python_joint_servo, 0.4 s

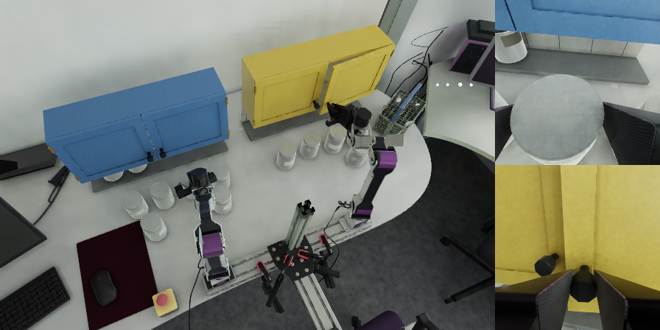R joints -25 100 46 46 -31 -4, 463 -412 210, 99 10 -13, 10 -99 0, 24. L joints -10 87 37 12 -13 -8, 396 272 118, 80 10 -59, 12 -99 0, 77. Camera -294 315 1273, 49 -21 -85, -38 -92 1
right.servo_j([-0.441, 1.751, 0.798, 0.810, -0.542, -0.072])
right.gripper.move(0.024)
left.servo_j([-0.167, 1.512, 0.651, 0.216, -0.234, -0.147])
left.gripper.move(0.077)

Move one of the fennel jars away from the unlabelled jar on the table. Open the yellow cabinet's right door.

right.servo_j([-0.729, 1.678, 0.753, 0.679, -1.019, -0.227])
right.gripper.move(0.000)
left.servo_j([-0.080, 1.307, 0.847, -0.136, 0.072, 0.075])
left.gripper.move(0.036)
